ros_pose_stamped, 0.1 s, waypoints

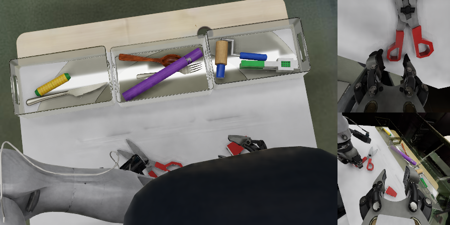R 234 -110 174, 63 71 -33, 78 -52 35, 48. L 149 56 15, 2 1 -100, 54 -84 0, 51. Camera 187 34 1117, 16 -2 -99, -15 -99 0
right_pose: {position: {x: 0.2341, y: -0.1097, z: 0.1741}, orientation: {x: -0.665, y: -0.470, z: -0.565, w: 0.133}}
right_gripper: {position: 0.0482}
left_pose: {position: {x: 0.1486, y: 0.0559, z: 0.0148}, orientation: {x: -0.960, y: -0.281, z: -0.009, w: 0.000}}
left_gripper: {position: 0.0510}

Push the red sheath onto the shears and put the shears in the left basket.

right_pose: {position: {x: 0.2344, y: -0.1096, z: 0.1742}, orientation: {x: -0.665, y: -0.471, z: -0.564, w: 0.133}}
right_gripper: {position: 0.0492}
left_pose: {position: {x: 0.1484, y: 0.0576, z: 0.0482}, orientation: {x: -0.960, y: -0.280, z: -0.009, w: 0.003}}
left_gripper: {position: 0.0536}
